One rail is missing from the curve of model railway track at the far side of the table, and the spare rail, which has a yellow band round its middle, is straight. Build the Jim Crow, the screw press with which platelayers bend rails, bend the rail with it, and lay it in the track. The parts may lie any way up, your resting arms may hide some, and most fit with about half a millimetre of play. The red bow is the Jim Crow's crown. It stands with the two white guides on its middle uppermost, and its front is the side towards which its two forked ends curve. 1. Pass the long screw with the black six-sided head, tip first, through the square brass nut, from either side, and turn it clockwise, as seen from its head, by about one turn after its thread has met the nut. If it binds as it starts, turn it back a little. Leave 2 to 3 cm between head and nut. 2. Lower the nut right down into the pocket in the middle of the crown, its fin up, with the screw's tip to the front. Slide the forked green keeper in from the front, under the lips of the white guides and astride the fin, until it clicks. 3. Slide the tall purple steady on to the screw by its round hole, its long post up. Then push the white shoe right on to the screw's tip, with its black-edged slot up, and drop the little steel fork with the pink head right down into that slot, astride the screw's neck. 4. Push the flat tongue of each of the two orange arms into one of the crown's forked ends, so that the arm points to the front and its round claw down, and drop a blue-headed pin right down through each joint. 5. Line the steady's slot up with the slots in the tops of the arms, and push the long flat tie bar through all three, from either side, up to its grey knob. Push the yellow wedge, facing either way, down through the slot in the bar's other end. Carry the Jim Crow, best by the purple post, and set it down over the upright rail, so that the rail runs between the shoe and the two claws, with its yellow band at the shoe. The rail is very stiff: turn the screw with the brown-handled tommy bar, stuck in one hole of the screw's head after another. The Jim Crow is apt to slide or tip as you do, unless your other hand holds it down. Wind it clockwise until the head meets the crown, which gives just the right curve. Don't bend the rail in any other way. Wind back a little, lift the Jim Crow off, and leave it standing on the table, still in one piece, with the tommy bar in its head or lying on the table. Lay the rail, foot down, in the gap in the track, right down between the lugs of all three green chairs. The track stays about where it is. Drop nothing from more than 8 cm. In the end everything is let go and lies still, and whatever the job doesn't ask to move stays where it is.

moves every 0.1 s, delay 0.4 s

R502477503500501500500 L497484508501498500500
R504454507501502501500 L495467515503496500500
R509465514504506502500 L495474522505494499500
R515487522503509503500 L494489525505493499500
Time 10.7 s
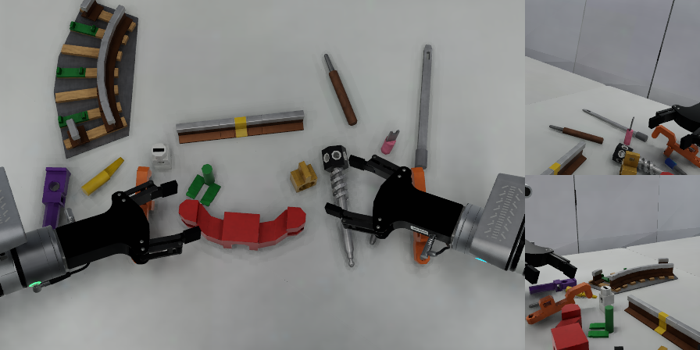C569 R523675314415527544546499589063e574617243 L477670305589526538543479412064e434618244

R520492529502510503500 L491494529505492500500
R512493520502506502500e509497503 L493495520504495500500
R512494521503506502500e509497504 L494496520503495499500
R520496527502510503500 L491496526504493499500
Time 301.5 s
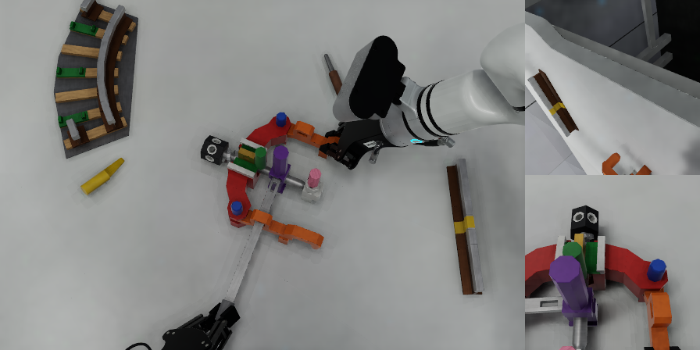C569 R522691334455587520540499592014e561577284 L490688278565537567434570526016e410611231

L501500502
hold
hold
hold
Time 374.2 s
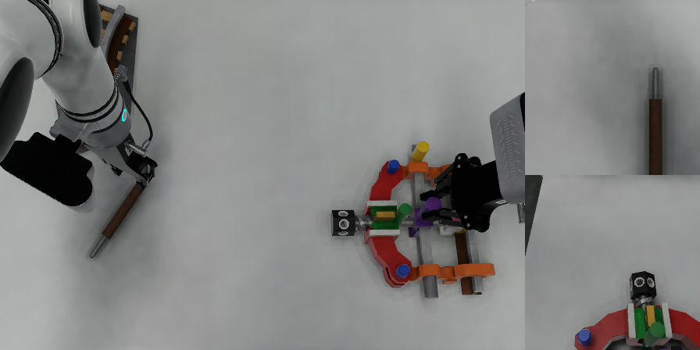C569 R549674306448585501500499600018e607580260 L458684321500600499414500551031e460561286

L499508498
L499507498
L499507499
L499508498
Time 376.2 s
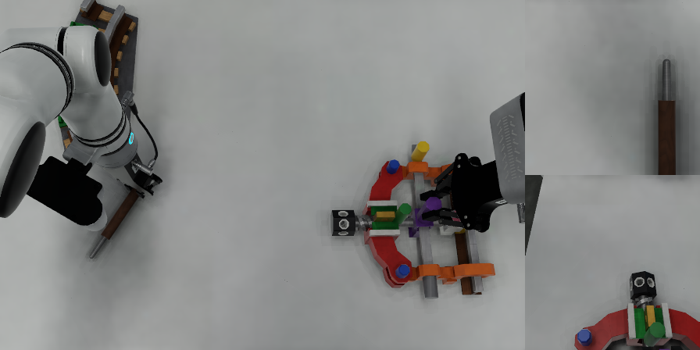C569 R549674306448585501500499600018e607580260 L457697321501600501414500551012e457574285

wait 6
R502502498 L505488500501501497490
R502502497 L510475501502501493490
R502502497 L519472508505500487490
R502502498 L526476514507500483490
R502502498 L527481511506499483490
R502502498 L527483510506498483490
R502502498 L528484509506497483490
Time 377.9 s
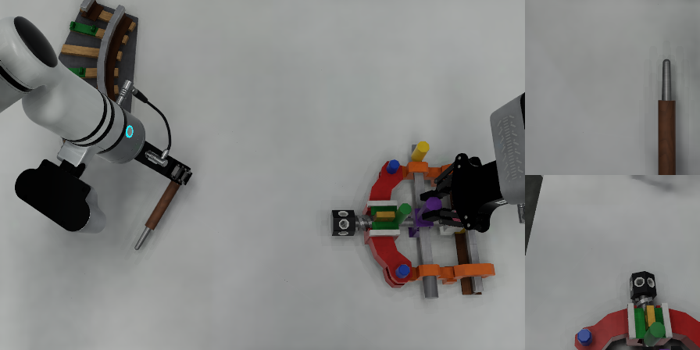C569 R549674306448585501500499600018e607580260 L475684322534594509420523556012e444561288

R502502498 L517491504503497490490
R502502498 L514493505503496491490
R502502498 L527488507506497488490
R502502498 L520492503504497490490
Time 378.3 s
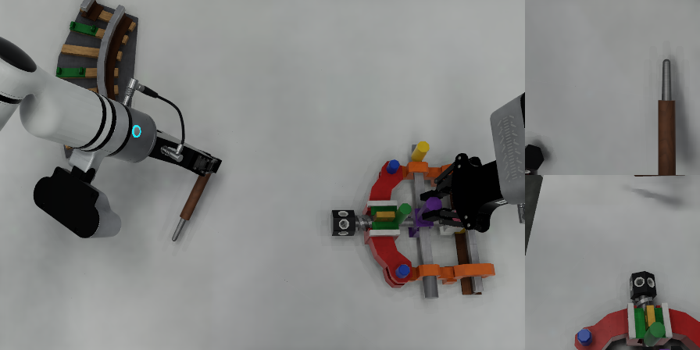C569 R549674306448585501500499600018e607580260 L486680324550585516425534557012e434563287

R502502498 L518493503504496491490
R502502498 L527489504506496489490
R502502498 L523492500504497491490
R502502498 L521494500504496491490
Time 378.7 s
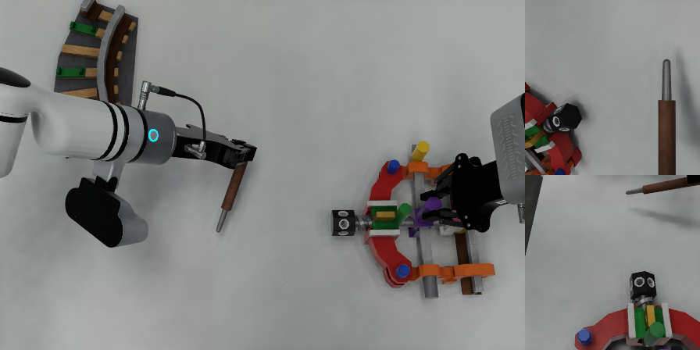C569 R549674306448585501500499600018e607580260 L496675326562575522429541557012e427567285

R502502498 L529490504506496490490
R502502497 L526493499504496491490
R502502498 L523495498505497493490
R502502498 L521495500505497494490
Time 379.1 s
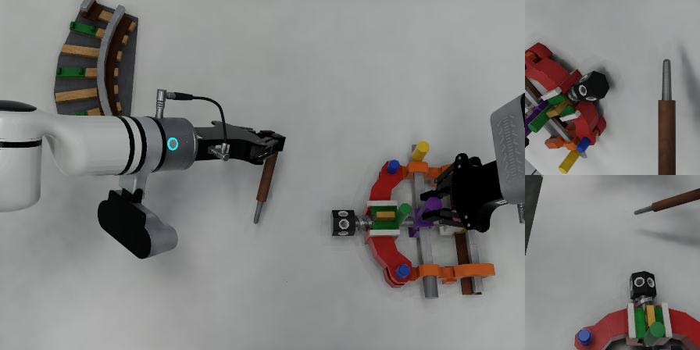C569 R549674306448585501500499600018e607580260 L505671328570564530433546558012e421576281

R502502497 L520496499504497494490
R502502498 L515497499503498495490
R502502498 L512498499502498497490
R502502498 L509497501502499498490
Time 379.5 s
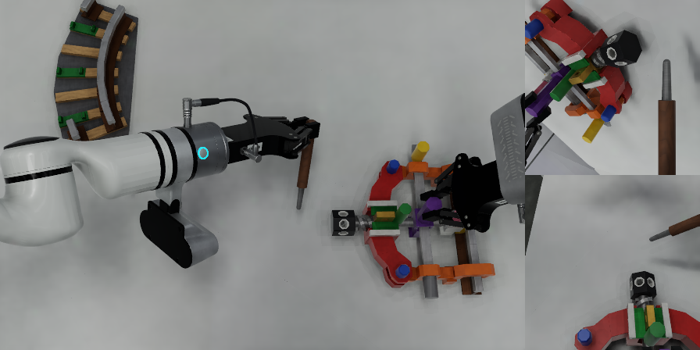C569 R549674306448585501500499600018e607580260 L517666330577550541436549560012e419590273

R502502498 L507500498501499498490
R502502498 L506502498502499499490
R502502498 L506503497502499499490
R502502498 L506503497
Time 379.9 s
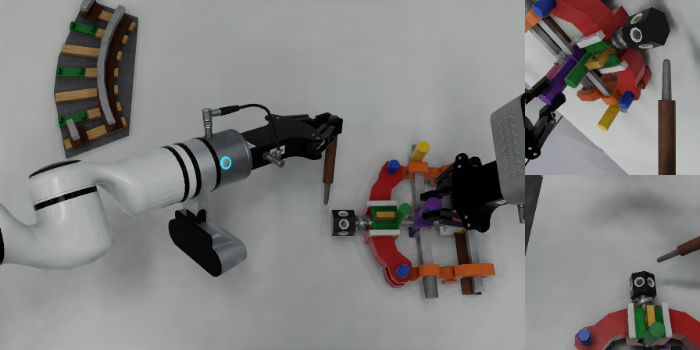C569 R549674306448585501500499600018e607580260 L523664330578543545438550560012e421598268

R502502497 L506503497501499499490
R502502497 L505501498502499499490
R502502498 L503502498
R502502498
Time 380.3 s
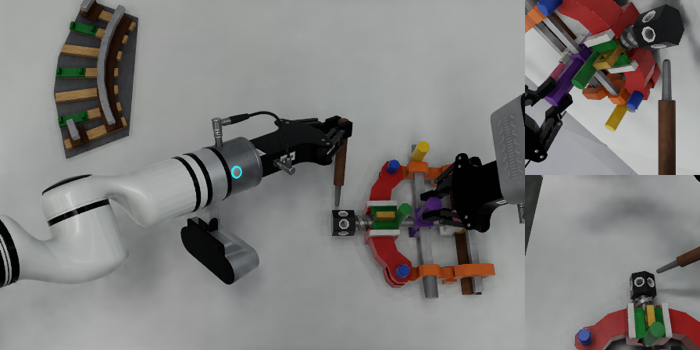C569 R549674306448585501500499600018e607580260 L525664329578540547438550561012e422602265

R502502498
R502502498
R502502497
R502502497
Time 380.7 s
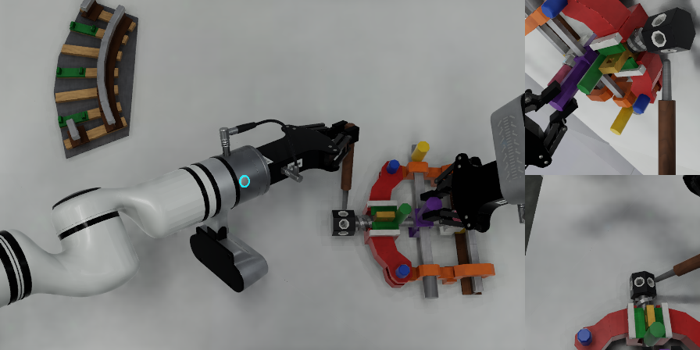C569 R549674306448585501500499600018e607580260 L527665328578539548438550561012e424605262

R502502498
R502502498
R502502498
R502502498
R502502498
R502502498
R502502497
R502502497 L499500498502501499490
R502502498 L499500495503502498490
R502502498 L499502494
R502502498 L500502496
R502502498 L501504496
R502502498 L501506495
R502502497 L500504496
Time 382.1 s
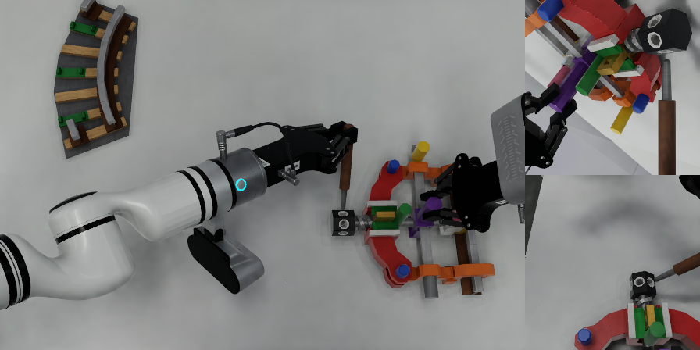C569 R549674306448585501500499600018e607580260 L527665328579537549439549563012e424605262

R502502498 L500504496
R502502498 L501505495
R501502498 L501504496
R501502498 L500502497
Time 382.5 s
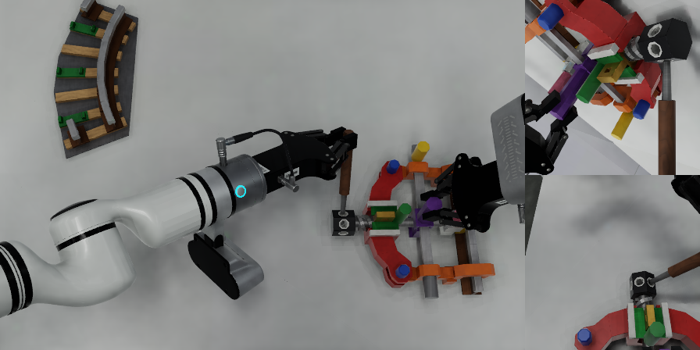C569 R549674306448585501500499600018e607580260 L527666326580536548440549563012e424606261

R502502497 L500500499
R502502497
R502502498
R502502498
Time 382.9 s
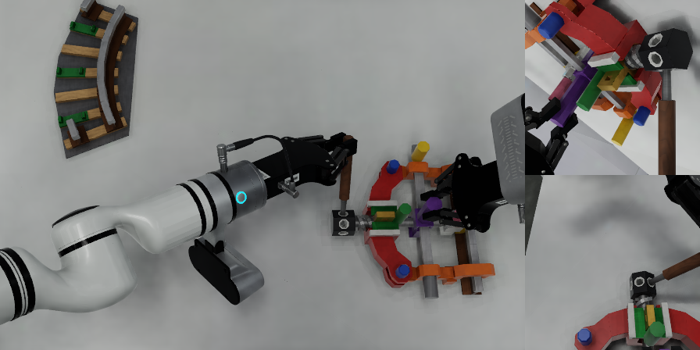C569 R549674306448585501500499600018e607580260 L527668325580536548440549563012e425607260

R502502498
R502502498
R501502498
R501502498
R502502498
R502502498
R501502498
R501502498
R502502497 L500505496
R502502497 L500509493
R502502498 L500508494
R502502498 L500506495
R501502498 L500506495
R501502498 L500507495
R502502498 L500506496
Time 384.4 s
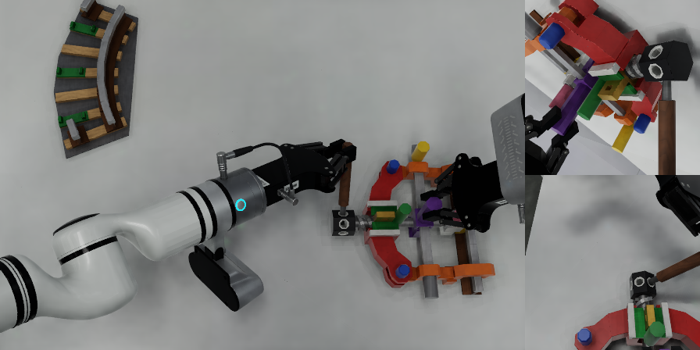C569 R549674306448585501500499600018e607580260 L527670323580536548440549563012e425608258

R502502498 L500503498500500500514
R501502497 L500501499500500500505
R501502498
R502502498
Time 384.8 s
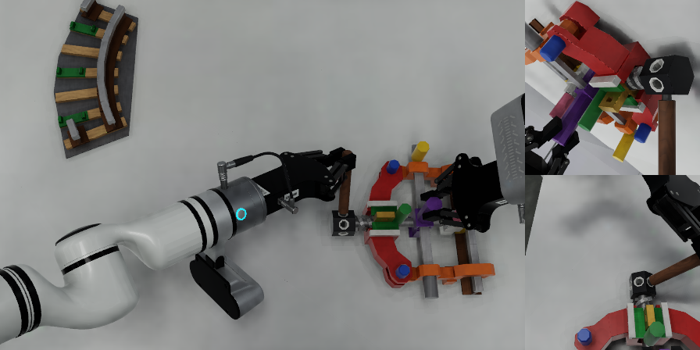C569 R549674306448585501500499600018e607580260 L527672322580536548440549563012e426609257

R502502498
R502502498
R501502497
R501502497 L502503500495503505500
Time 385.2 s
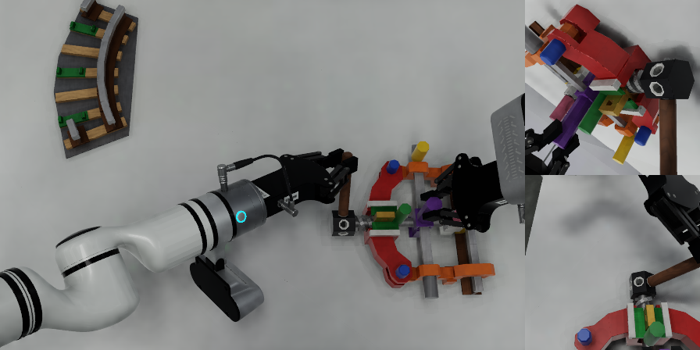C569 R549674306448585501500499600018e607580260 L527672321580536548440549563018e426610257

R502502498 L504504501491507510500
R502502498 L503500506492509512500
R502502498 L502499508492509512500
R502502498 L502496507497506507483
R501502497 L502492509502503502483
R501502498 L500498503500500500489
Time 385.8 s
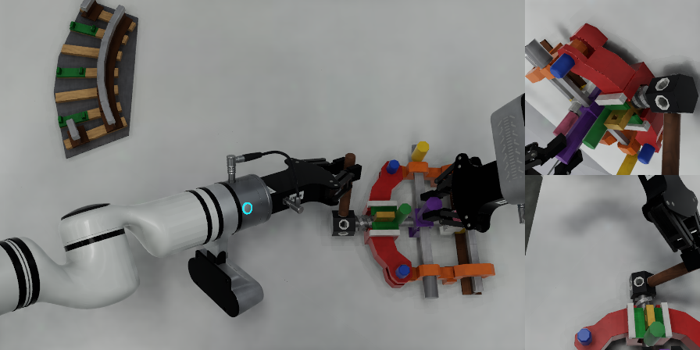C569 R549674306448585501500499600018e607580260 L528674319579545541440551561017e426605264

R502502498 L500499502500500500489
R502502498 L500499502500500500489
R501502498 L500499502
R501502497
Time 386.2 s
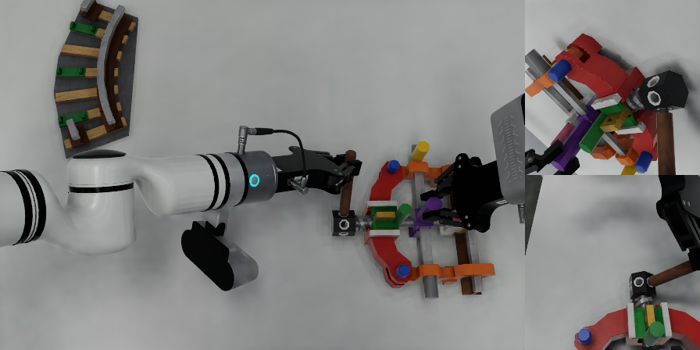C569 R549674306448585501500499600018e607580260 L529675321577556530440549563012e430592277

R502502498
R502502498
R501502498
R501502498
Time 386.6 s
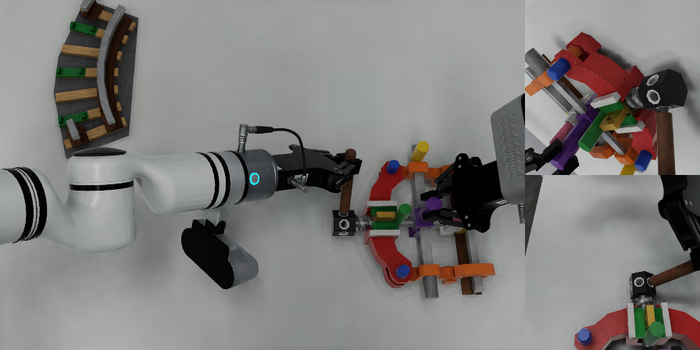C569 R549674306448585501500499600018e607580260 L529675321577556530440549563012e430592276

R502502498
R502502498
R501502498
R501502497
R502502497
R502502498
R502502498
R501502498 L498497494507501496490
R501502498 L497495489514503492490
R502502498 L496499483514505493490
R502502498 L499498483515507494490
R501502497 L500496485516508495490
R501502498 L501497484515509496490
R502502498 L501498485515509497490
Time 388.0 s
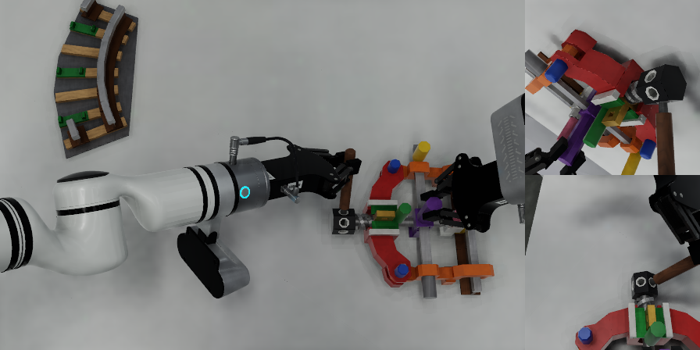C569 R549674306448585501500499600018e607580260 L528672320582546535446542572012e426598270

R502502498 L501498485516510497490
R501502498 L501499484516510498490
R501502497 L502499484516510498490
R502502498 L502501484516510499490
